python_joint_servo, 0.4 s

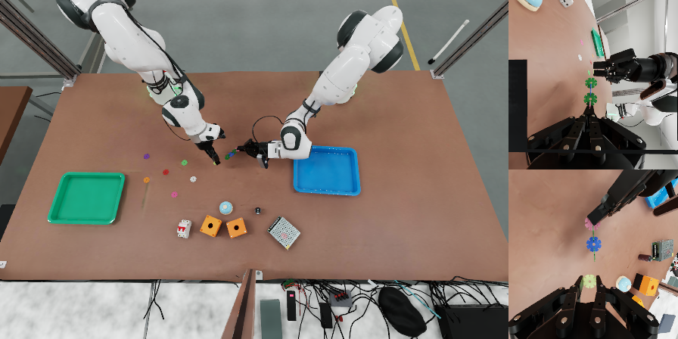R joints 15 14 19 -137 -19 173 -77, 468 -171 112, 30 24 -92, 71 58 39, 31. L joints -24 39 -19 -111 -99 130 73, 399 -57 104, -19 -93 -31, -28 -25 93, 2. Camera 848 29 1043, -34 -1 -94, 0 100 -1
right.servo_j([0.258, 0.244, 0.335, -2.393, -0.334, 3.016, -1.344])
right.gripper.move(0.031)
left.servo_j([-0.426, 0.679, -0.336, -1.939, -1.730, 2.272, 1.276])
left.gripper.move(0.002)

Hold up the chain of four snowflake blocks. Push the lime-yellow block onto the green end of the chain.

right.servo_j([0.285, 0.259, 0.327, -2.367, -0.353, 3.010, -1.330])
right.gripper.move(0.000)
left.servo_j([-0.414, 0.669, -0.350, -1.955, -1.737, 2.285, 1.290])
left.gripper.move(0.000)
